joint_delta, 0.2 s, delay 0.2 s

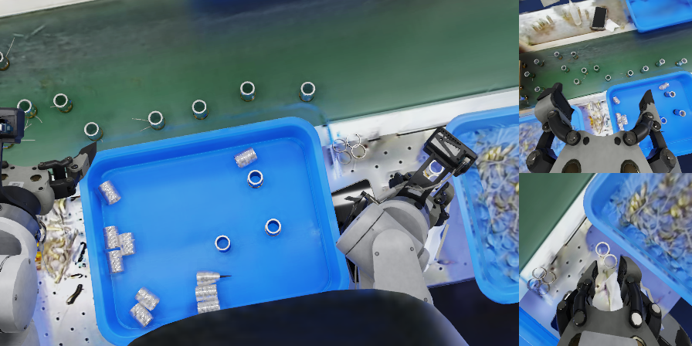R joints -95 -101 87 -103 -101 50 45, 368 -296 25, 44 -52 -73, -75 -66 1, 36. L joints 89 -83 -93 -127 78 -6 -65, 452 244 223, 80 -11 -59, -15 -99 -1, 121. Camera 185 -2 1039, 23 -3 -97, -13 -99 0

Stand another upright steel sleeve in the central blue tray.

R506494512494495490518499
